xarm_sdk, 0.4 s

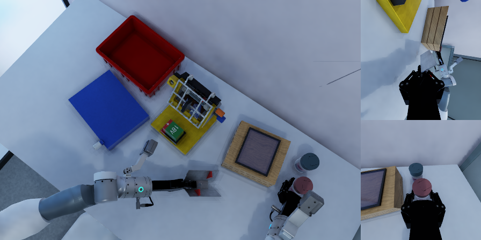R 663 -370 49, 86 1 -51, 1 -100 0, 47. L 484 -117 41, 60 -69 -40, 27 -30 91, 3. Camera 383 -143 1030, 23 17 -96, 60 -80 0
right.set_servo_cartesian([662.9, -370.3, 49.3, -179.6, -59.5, 0.0])
right.set_gripper_position(548)
left.set_servo_cartesian([484.4, -116.6, 40.9, 113.8, 0.1, 40.9])
left.set_gripper_position(36)

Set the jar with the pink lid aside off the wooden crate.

right.set_servo_cartesian([663.4, -368.0, 41.0, -179.5, -59.5, 0.2])
right.set_gripper_position(25)
left.set_servo_cartesian([484.0, -116.3, 32.3, 114.1, -0.1, 40.7])
left.set_gripper_position(0)
